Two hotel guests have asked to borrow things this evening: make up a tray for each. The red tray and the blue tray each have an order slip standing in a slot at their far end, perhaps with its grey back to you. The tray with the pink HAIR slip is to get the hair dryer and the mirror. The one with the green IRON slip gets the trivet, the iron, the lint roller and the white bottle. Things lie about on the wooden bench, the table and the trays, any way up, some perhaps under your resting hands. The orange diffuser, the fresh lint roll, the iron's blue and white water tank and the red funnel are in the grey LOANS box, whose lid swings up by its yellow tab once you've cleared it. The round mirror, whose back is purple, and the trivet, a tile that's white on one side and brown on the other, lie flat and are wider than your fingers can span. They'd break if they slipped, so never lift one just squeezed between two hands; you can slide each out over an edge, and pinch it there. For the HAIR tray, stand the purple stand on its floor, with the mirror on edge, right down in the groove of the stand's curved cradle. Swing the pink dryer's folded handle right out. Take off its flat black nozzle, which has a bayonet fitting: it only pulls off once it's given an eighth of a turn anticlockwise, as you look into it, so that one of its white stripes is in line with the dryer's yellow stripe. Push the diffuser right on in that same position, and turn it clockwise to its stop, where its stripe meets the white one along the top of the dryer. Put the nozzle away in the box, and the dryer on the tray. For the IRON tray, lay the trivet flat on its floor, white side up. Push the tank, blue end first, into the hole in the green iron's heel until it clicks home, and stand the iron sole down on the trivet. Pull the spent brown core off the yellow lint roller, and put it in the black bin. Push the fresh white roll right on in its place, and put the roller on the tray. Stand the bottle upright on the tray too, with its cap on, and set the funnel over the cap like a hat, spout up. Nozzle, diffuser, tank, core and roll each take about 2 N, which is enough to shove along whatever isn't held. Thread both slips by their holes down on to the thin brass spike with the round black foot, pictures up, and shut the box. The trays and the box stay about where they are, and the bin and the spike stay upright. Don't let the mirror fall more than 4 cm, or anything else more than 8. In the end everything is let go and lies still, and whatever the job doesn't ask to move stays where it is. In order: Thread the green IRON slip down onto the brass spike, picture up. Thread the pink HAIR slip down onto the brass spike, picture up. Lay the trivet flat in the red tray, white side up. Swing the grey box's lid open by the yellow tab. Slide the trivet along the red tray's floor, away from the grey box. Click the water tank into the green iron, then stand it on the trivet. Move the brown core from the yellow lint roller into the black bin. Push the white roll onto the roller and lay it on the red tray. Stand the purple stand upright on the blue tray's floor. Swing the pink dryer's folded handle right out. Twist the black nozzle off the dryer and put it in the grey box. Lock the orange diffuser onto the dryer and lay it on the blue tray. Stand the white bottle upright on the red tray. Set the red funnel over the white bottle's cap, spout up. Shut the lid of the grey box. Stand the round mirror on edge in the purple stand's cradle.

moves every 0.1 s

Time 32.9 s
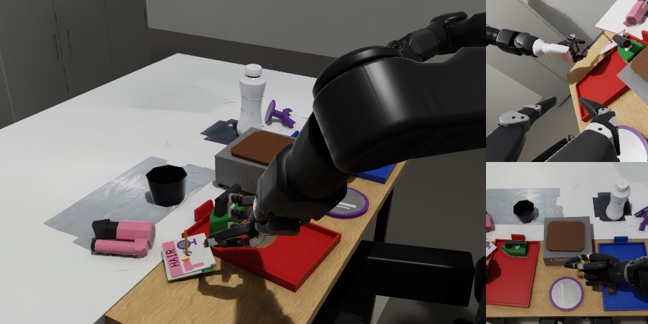C528 R545603478453517413447574543027e624574551 L490621412418555517549551571019e530540350

R487497518519493505505e484454505 L498500495512487492500
R486495519519492506500 L499501494512487492500
R484493519519492506500 L499502494512487492500
R486497519519492505505e484456497 L499502493512487492500e508514485
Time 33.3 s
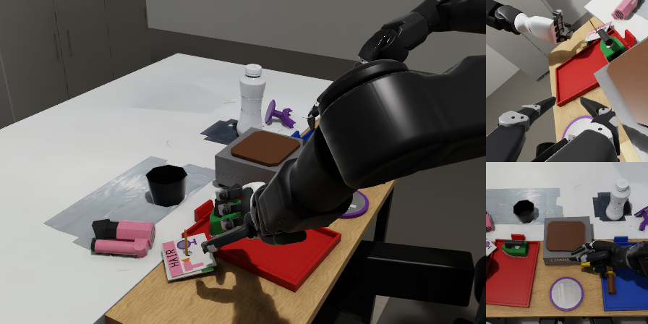C528 R541605485462536415439559553029e619560552 L489620412422561513539531587019e531542347

R486497518519492505505 L499502494512487492500e509515484
R484494518519492506506 L500504492513487491500
R485496517518491506506e486466492 L501505492513488491500
R487501516518491505506 L500504493513488492500
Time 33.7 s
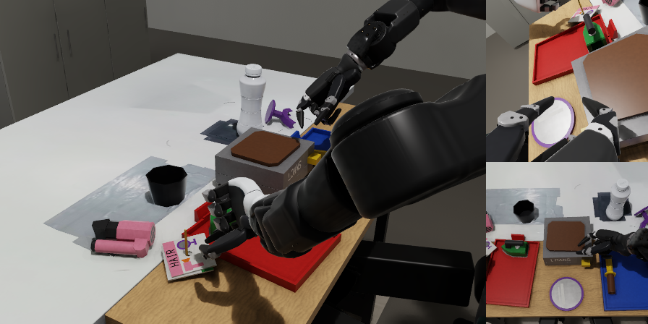C528 R537606493468556423429540558033e614548550 L488620410428568511524510597019e534547342

R484499516518491507500 L499503494513488492500e509515487
R484502516517491507500 L500503494513489491500e511517486
R486507518517491506500e486479488 L501505491514489490500
R487509518516492506500e485479487 L501506490513490491500
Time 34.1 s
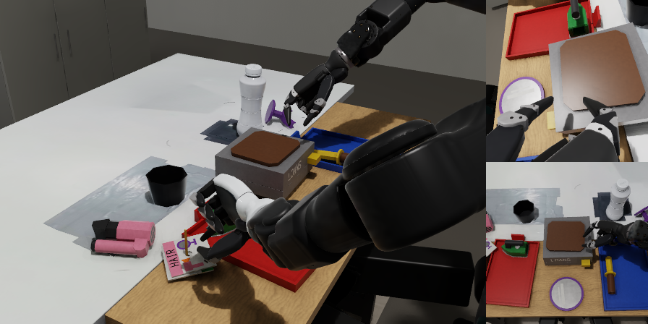C528 R532610501472571435420520557034e610542547 L486620409435574515508488599019e536552339

R487505515515492507500 L500505492511492492500
R488501509510494505500 L500502495508494494500e509513490
R492504507507495503500 L500501496506496496500e510514489
R494505507507496503500e490488490 L502504494506496495500
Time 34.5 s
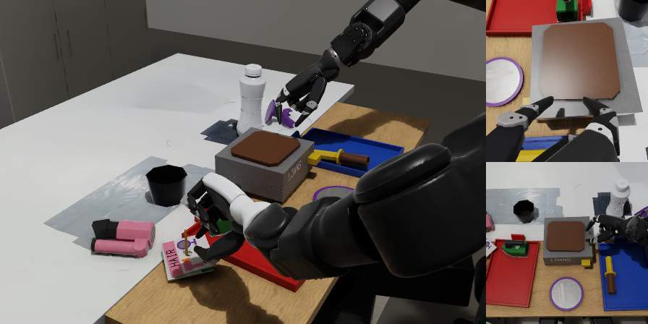C528 R528612506472578444415507552034e607540544 L485619408439577519499475597019e539556336

R495505506506497503500e489486489 L503507493505496495500
R494500504506497503500 L502504496504498496500
R492497503504497503500 L501501498504498497500
R494499504504497503500 L500501498503498498500e508512493
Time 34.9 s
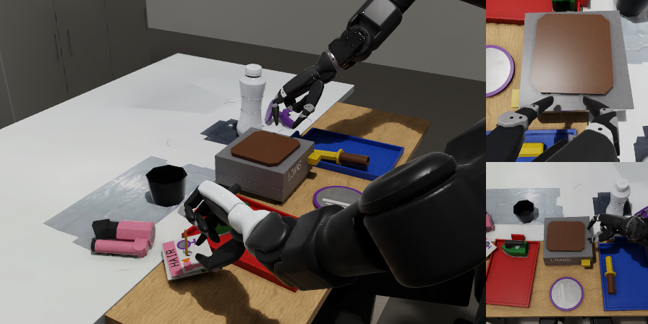C528 R526614509471581449413500550034e604537541 L485620407442579521493470595019e540557334

R496502504503498502500e494494493 L501501499503499498500e509513492
Re493492492 L501504495508496494500
R498497499 L502506494512494489500
R497495498 L502504496508496493500
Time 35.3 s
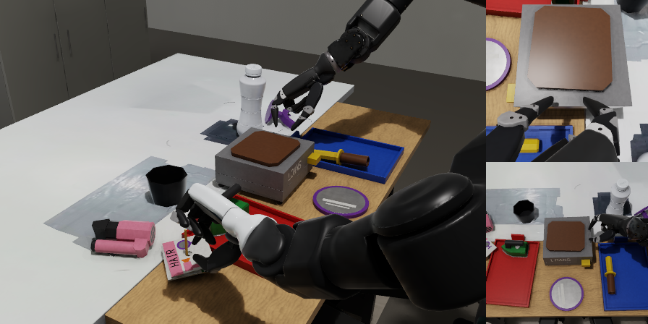C528 R526615510471582450413499548034e602536540 L484619405447580526484460590019e543560332

R498496498 L502503498e505506496
R498497499 L502502500e504506497
R499497499 L503503500
R499498499 L502504499
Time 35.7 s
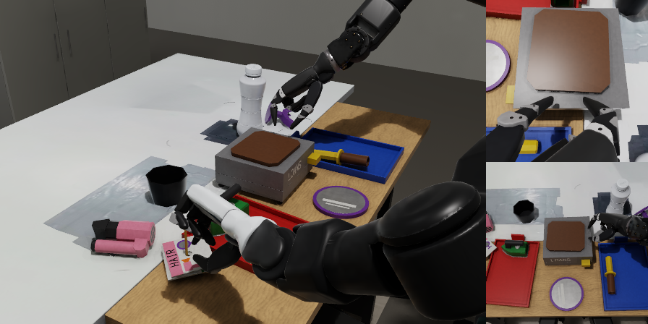C528 R526614509471582450412498548034e602535540 L484619405448580528483458589019e544562331

L502503500
hold
hold
hold
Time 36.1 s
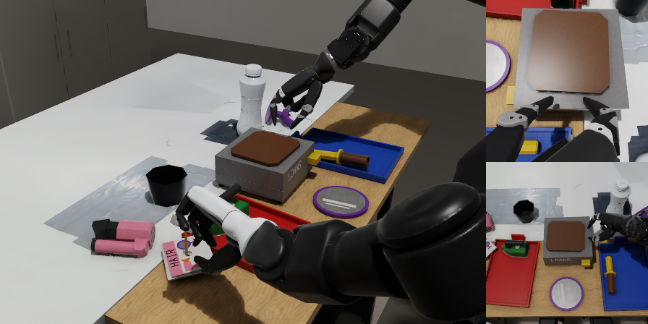C528 R526614509471582450412498548035e602535540 L485620405448581528483459590019e544562331

hold
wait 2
L499499498506498496500
L498499496512494492500
L497499494515493490500
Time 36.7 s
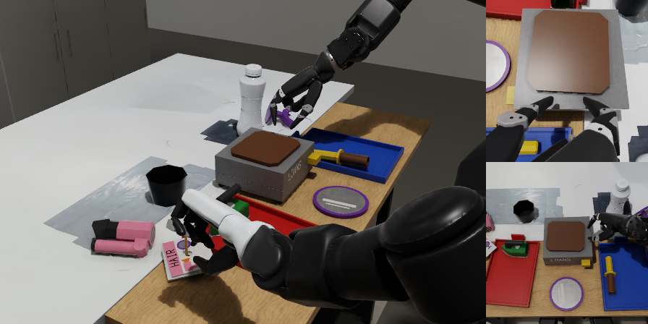C528 R526614509471581450412498548035e602535540 L484619404453581534476451584019e544563331

L499500494515494489500
L498500493515494488500e510513494
Re497495495 L497500493515494488500e510514494
Re496494495 L498500492516494488500
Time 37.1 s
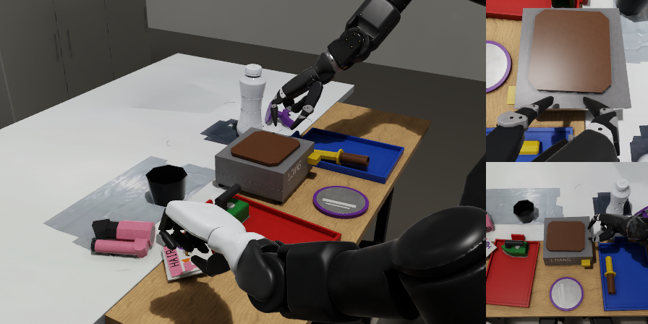C528 R526615509471581450413499548035e602535539 L483618402463580548460440569019e547567329

L498501491516494488500
R499498500 L498500492515495488500
L497499493515496488500
L497498494515496488500
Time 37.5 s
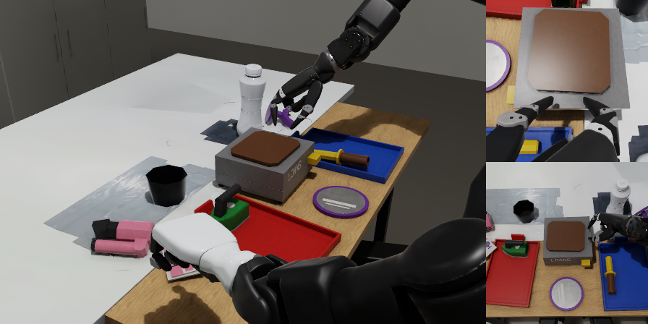C528 R526614509471582450412498548035e601534539 L483618400475574563445436553019e549569328

L497498493515495488500
L497497494515496488500
L497498494515496488500
L497497494516495488500
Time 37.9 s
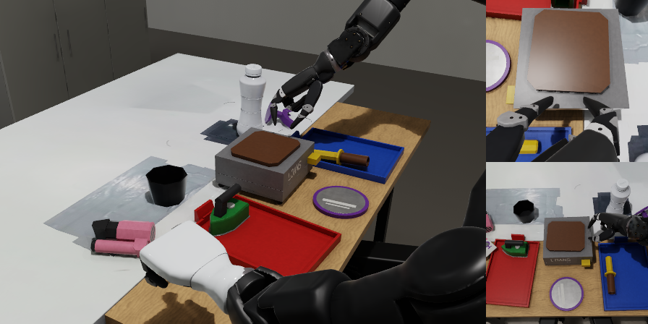C528 R526614509471582450412498548035e601534538 L482617398483563576430438536019e549572328

L498498494516495488500
L498498494515495489500
Re497497496 L498499494515495488500
Re497497496 L499499495515495488500
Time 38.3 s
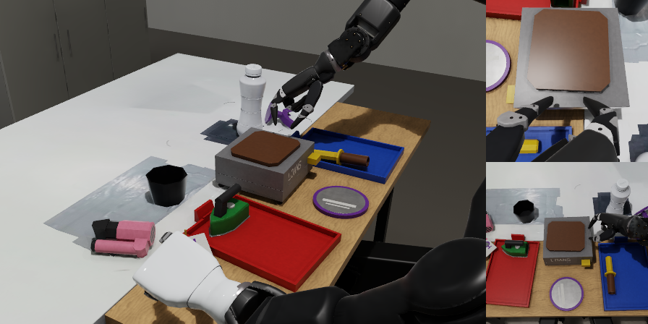C528 R526614510471581450413499549035e601533538 L481616396487546588418445517019e551576328

L499499495515495489500
R499499498 L500499496516494489500e529543499
L500500494518493488500
L501502492518491488500
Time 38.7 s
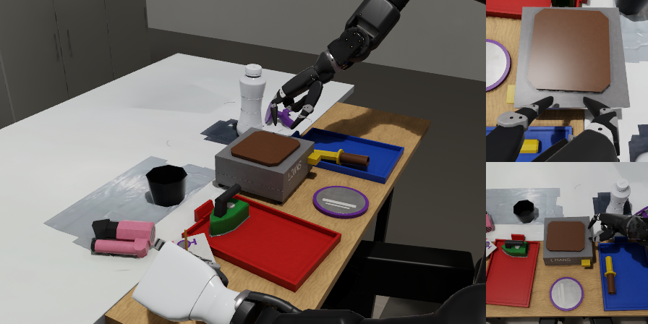C528 R526614509471582450412499548035e601533538 L481614396487529595410457500019e558587329

L501501494517491490500
L501500496516492491500
L501500497516491490500
L501501498510494494500e513516503
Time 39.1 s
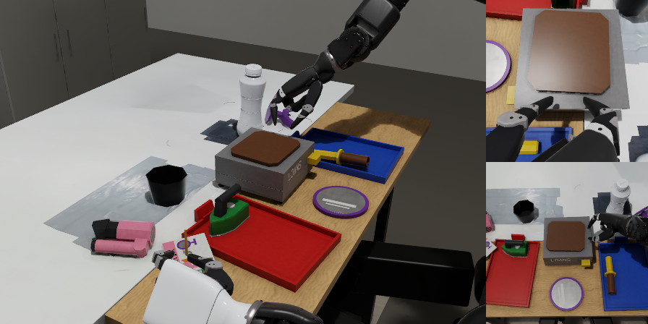C528 R526614509471581450412498548035e601533538 L481614394479510597406471483019e563592329

L501501500503498498500e509512503
hold
hold
hold
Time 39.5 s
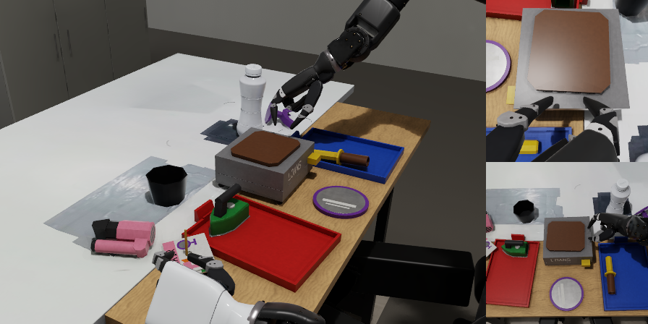C528 R526614509471581450412498548035e601533537 L481613394477508597406472481019e565595330

hold
hold
hold
hold
R499508501 L504500511502501492500
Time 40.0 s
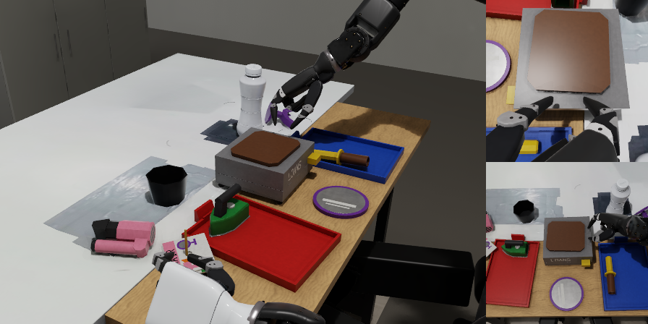C528 R525614509471581450412498548035e600533537 L481614395477509597405474480019e565595330

R498515501501500501500 L508500523504501484500
R499518500 L512497531505502482500
R503520498 L512495531505503482500e496499502
R500512494 L511494531504503481500e493499504
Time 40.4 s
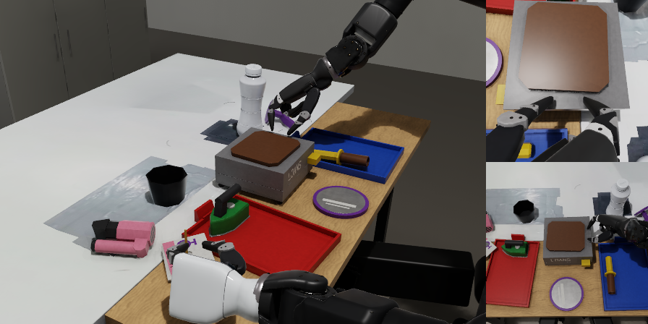C528 R524618509469581451413496549035e599536537 L486616405481510598402503481019e564594330

R496506491 L510492531504502482500
R493502487 L510491531504502482500
R492501485 L509491530504501482500
R492501483 L509491529503501482505e477484506
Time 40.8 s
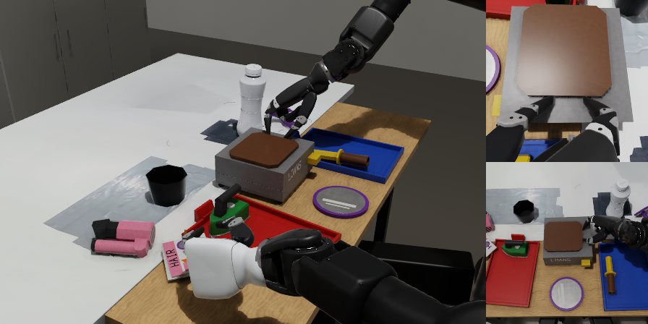C528 R522619506470581451413497549035e596538534 L491615416485509598407533483020e559593332

R492502482 L509490528502501483505e474481507
R492502481 L508491526500501484500
R492502481 L507490527502500483500
R494502483 L507491526502500483500
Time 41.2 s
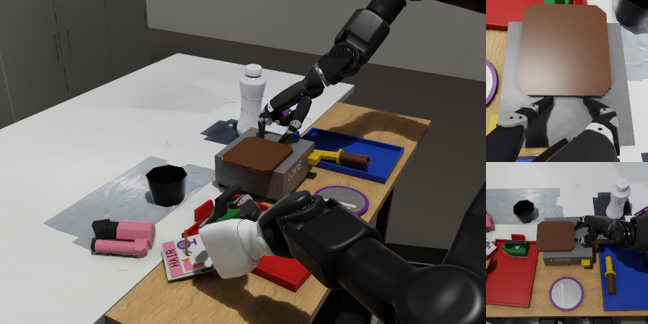C528 R518619500469581451413497549035e593538531 L496615426488510599421559484021e549585336

R496502487 L506491525501500484500
R501493496 L506491525502499484500e473476516
R506483503 L506492526502498483500
R513477512500502502500 L505493525503497484500
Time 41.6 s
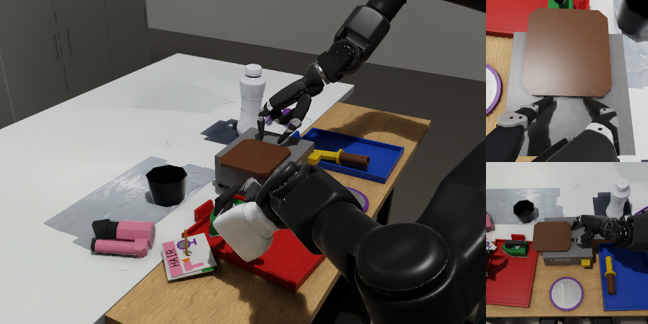C528 R519616498469581450412496548035e594536531 L500614435488511599440578484021e540579342

R518476520500504505500 L506495526504497484500
R525481526499506507500 L509499525505497484505e485495518
R529485528499506508500e528489526 L508501524505497485505e486494517
R526492523499505506500e523493521 L503500516503498489500
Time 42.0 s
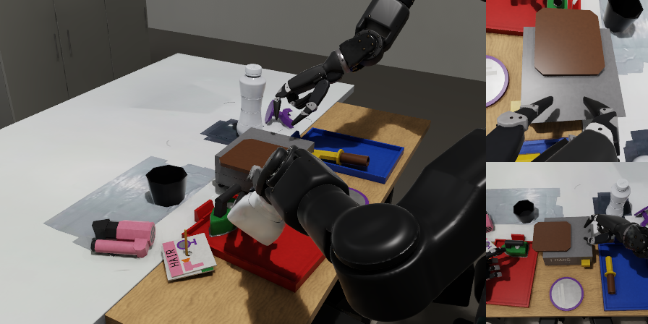C528 R527609506458577452417488554035e602531538 L505614444487508599460591487023e536578348

R526492522499505506500 L504501516503497489500
R527490523499506509500 L506504519505496487500
R525493521499506507500 L507504517505497489500e491496512
R528496523498506505500 L507506517505496489500e491494512
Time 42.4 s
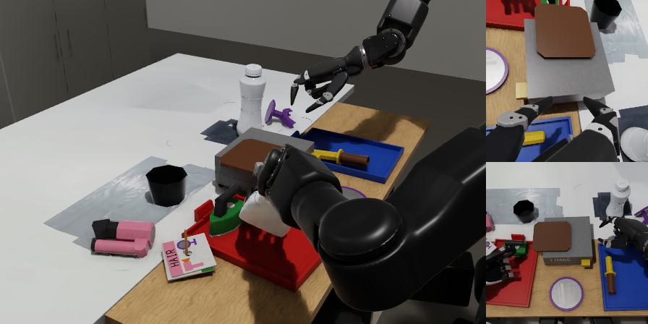C528 R536604513446572456422478559035e611530545 L509616450484505599477597491023e534579353

R530493523498506507500 L508506518505496488500
R526495521499506506500 L505504516504496490500
R528497523499506506500e536514523 L509507518505497488500
R529494523498506508500e542517524 L510510519506496486500e497509514
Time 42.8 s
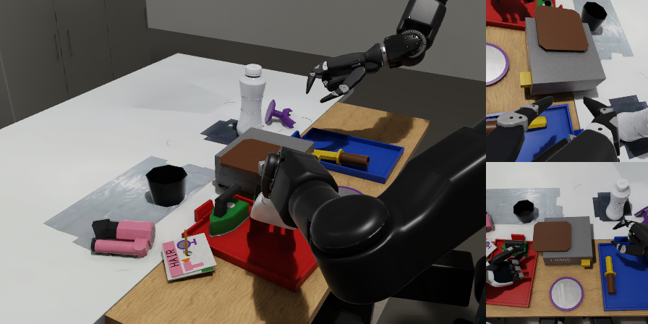C528 R545600519436564458428470563035e621532552 L512618456479502598494600497023e532581356

R528498525498507506500 L508509517505496489500e497506512
R529500526499508505500 L504506509502498495500
R528497523499507506500 L499500503
R527498520498506505500e540516515 L497499500
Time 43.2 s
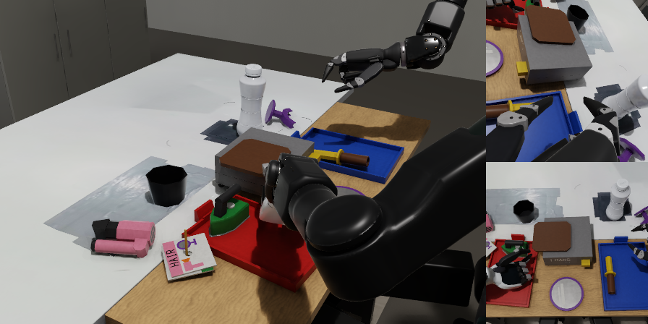C528 R554597527427557463437463568035e633536557 L514621459478500597501600500023e532582359

R518501514499504502500e533516511 L498499500
R517503514499504502500 L498499500e496491501
R517503512499503502500 L497499500e495490501
R515501511499503502500 L498499499
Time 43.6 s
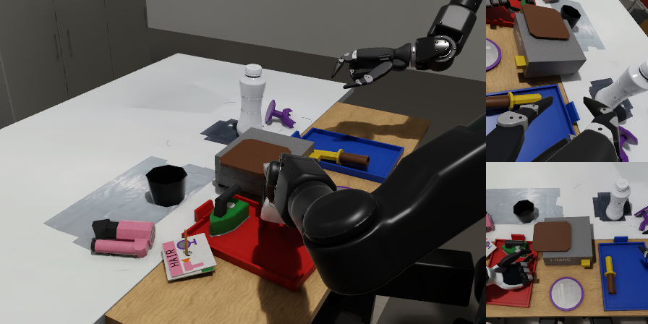C528 R559596531423553465441461571035e643540560 L514621460478500598502600500023e531581360

R512500509499503502500e522511505 L497499499
R510500507e521512504
R511504507499502500500
R511505507500503500500
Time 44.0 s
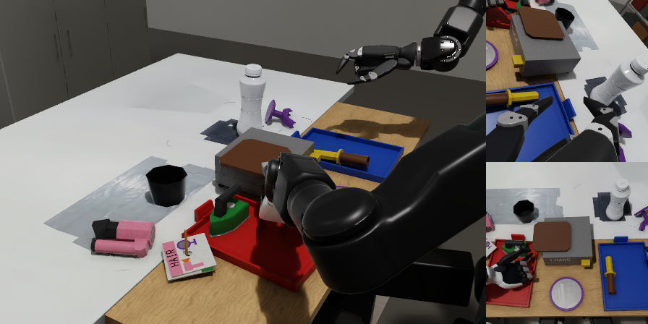C528 R562595533420550467445460573035e649543561 L514620460477500597501600500023e531580360

R509502505 Le496491501
R508500505500501502500e517509502 Le496491501
R506500504e514508502
R507506504
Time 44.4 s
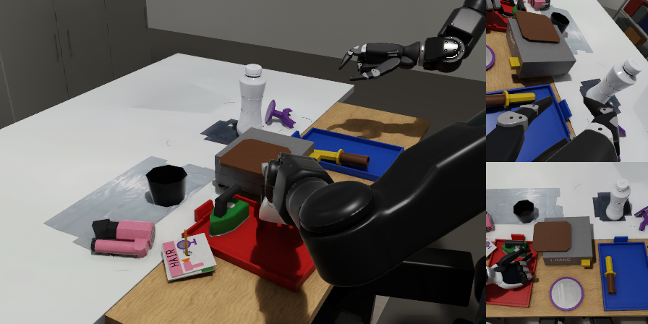C528 R563594534418547468447458574035e652545561 L514621460477500597502600500023e530579360

R505507502
R502504501
R502503500
R502503499
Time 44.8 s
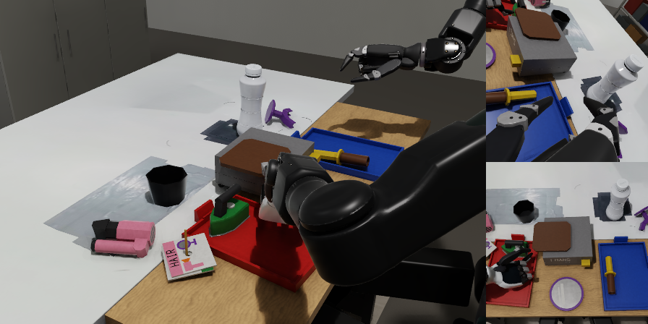C528 R564594535418548468447458574035e653545561 L514620460477500597501600500023e530578360

R501502500
hold
hold
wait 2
L499499509500499500500
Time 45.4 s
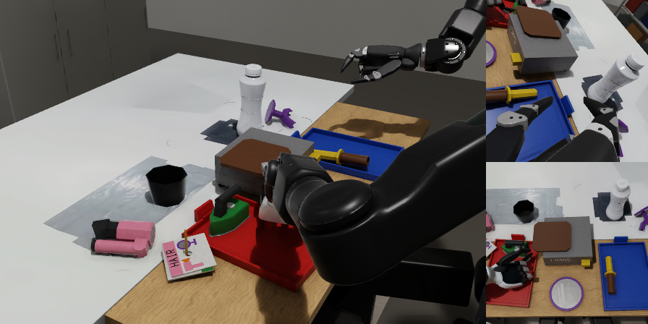C528 R564595535418548468447459574035e653545561 L513620460476500597501600500023e530578361

L498499519500497501500
L498499523
L500500523
L499500516
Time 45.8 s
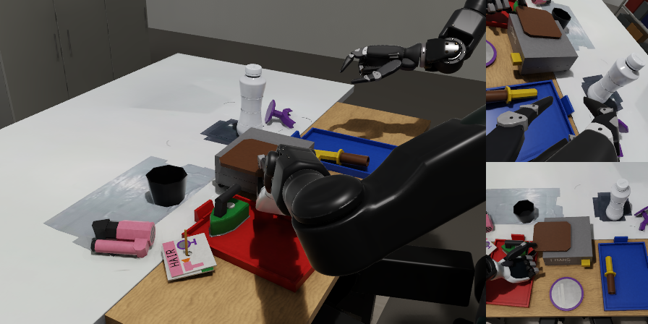C528 R564595535418548468447459574035e653545561 L512620467474499596501600501023e528580366

L500501512
L501501507499501500492
L500501503499501500492
L501501501500500500487
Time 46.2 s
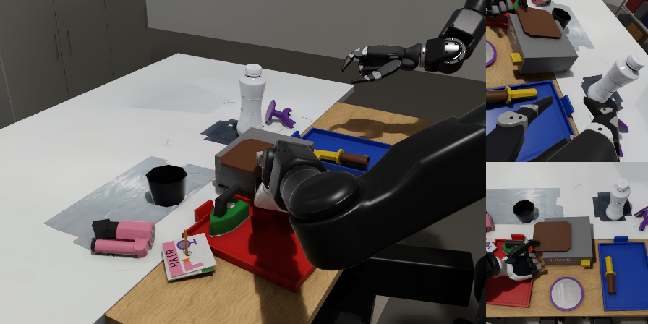C528 R564595535418548468447459574035e653545561 L511620469474499597500600501017e528580368

L502502501500500499488
L502502501499501499492
L502501501
hold
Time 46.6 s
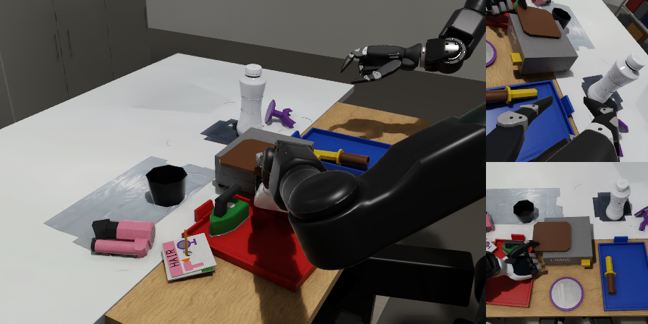C528 R564595535418548468447459574035e653545561 L511620469474500597501600501007e528580369

L502501500
L501498500
L500494500500500500497
L499486499
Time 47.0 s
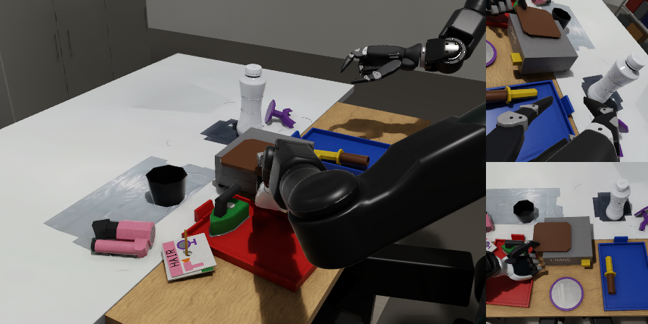C528 R564595535418548468447459574035e653545561 L512619469475501597502600499007e528580369

L499479499
L497473500
L495471500
L495480500
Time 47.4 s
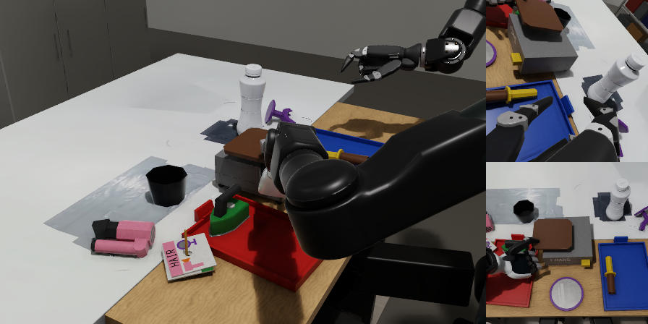C528 R564595535418548468447459574035e653545561 L513612470475501597502600499007e526576368

L495489500
L496495499
L497497499
L497497499
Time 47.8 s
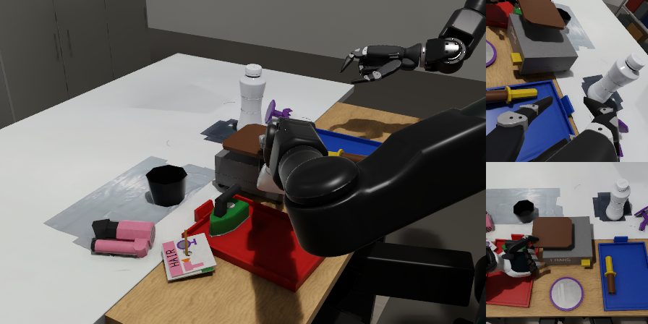C528 R564595535418548468447459574035e653545561 L512611469475501597502600500007e526575368

L498497499
L499498500
hold
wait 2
L501495494499502508498
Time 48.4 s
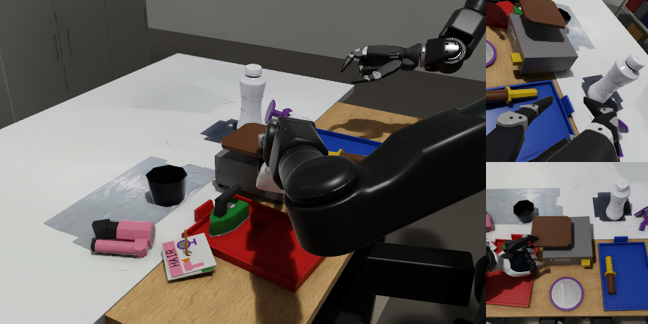C528 R564595535418548468447459574035e653545561 L512610469475500597499600500007e526575367

L503491489498503516498
L505490484496504518498
L506491484496504518498
L505491484496504519498
